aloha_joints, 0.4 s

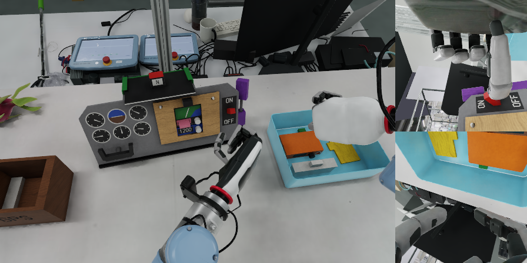R joints 60 -74 117 -225 -118 166, 611 -443 199, 62 -30 -72, 2 93 -37, 37, tips -6 78 237, -4 137 227, -24 81 150, -42 83 144, -64 89 139. L joints -13 -153 -81 15 50 210, 587 -163 174, 93 15 -34, 16 -99 0, 23, tips 6 93 229, 2 138 222, 19 91 151, 38 92 152, 53 88 141. Camera 216 -44 794, 53 -4 -85, -6 -100 1
[-0.228, -2.669, -1.408, 0.265, 0.872, 3.666, 0.25, 0.006, 0.093, 0.229, 0.002, 0.138, 0.222, 0.019, 0.091, 0.151, 0.038, 0.092, 0.152, 0.053, 0.088, 0.141, 1.053, -1.288, 2.041, -3.933, -2.054, 2.895, 0.36, -0.006, 0.078, 0.237, -0.004, 0.137, 0.227, -0.024, 0.081, 0.150, -0.042, 0.083, 0.144, -0.064, 0.089, 0.139]

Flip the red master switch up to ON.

[-0.207, -2.641, -1.469, 0.289, 0.856, 3.683, 0.50, 0.005, 0.089, 0.231, 0.002, 0.141, 0.223, 0.018, 0.091, 0.151, 0.038, 0.092, 0.152, 0.053, 0.088, 0.140, 1.053, -1.288, 2.041, -3.933, -2.054, 2.895, 0.44, -0.006, 0.078, 0.237, -0.004, 0.137, 0.227, -0.024, 0.081, 0.150, -0.042, 0.083, 0.144, -0.064, 0.089, 0.139]
